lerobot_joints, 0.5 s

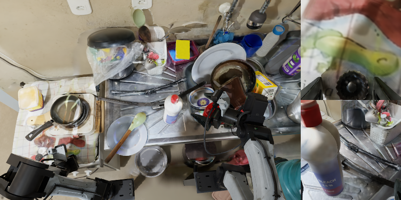R joints -17 55 34 -23 -60 -40, 263 -159 188, 59 72 -35, 77 -64 -2, 97. L joints 69 115 21 23 26 49, 158 440 -104, 51 13 -85, 26 -96 1, 53. Camera 3 46 884, 40 -2 -92, -9 -100 -1
{"right_j1.pos": -17.2, "right_j2.pos": 55.1, "right_j3.pos": 33.6, "right_j4.pos": -23.4, "right_j5.pos": -59.9, "right_j6.pos": -39.6, "right_grip.pos": 99, "left_j1.pos": 69.1, "left_j2.pos": 114.8, "left_j3.pos": 21.3, "left_j4.pos": 23.1, "left_j5.pos": 25.7, "left_j6.pos": 49.1, "left_grip.pos": 54}

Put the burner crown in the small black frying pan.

{"right_j1.pos": -17.2, "right_j2.pos": 55.1, "right_j3.pos": 33.6, "right_j4.pos": -23.4, "right_j5.pos": -59.9, "right_j6.pos": -39.6, "right_grip.pos": 100, "left_j1.pos": 68.8, "left_j2.pos": 114.7, "left_j3.pos": 20.8, "left_j4.pos": 23.3, "left_j5.pos": 25.2, "left_j6.pos": 49.1, "left_grip.pos": 50}
